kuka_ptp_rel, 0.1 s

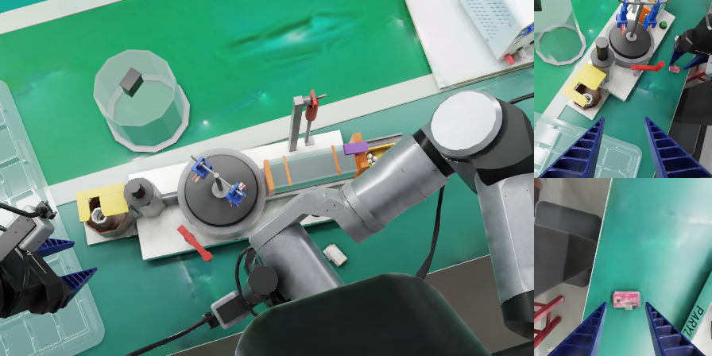R joints -80 -31 99 -113 -60 60 -86, 202 2 29, -6 20 -98, 97 26 -1, 50. L joints -37 102 -55 -115 134 38 151, 310 244 192, 17 -62 -77, -88 -45 17, 52. Camera 138 21 1119, 22 -7 -97, -29 -96 0

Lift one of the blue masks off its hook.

R: PTP_REL {A1 -1.25, A2 -2.01, A3 -0.03, A4 -2.49, A5 -0.76, A6 1.34, A7 -0.12}
R: GRIP(50.2)
L: GRIP(52.4)
